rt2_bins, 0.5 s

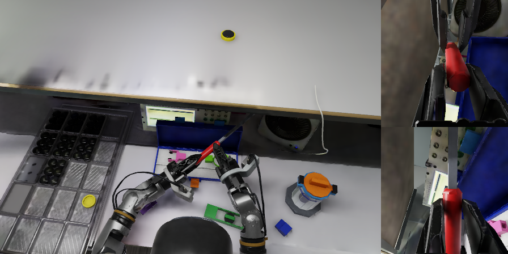R 384 -32 146, 89 46 -2, 9 -22 -97, 18. L 352 16 132, 59 -78 22, 9 -22 -97, 20. Camera -23 10 820, 57 5 -82, 10 -99 1

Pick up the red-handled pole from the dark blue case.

0 128 128 128 129 128 128 118 128 128 127 128 128 128 255
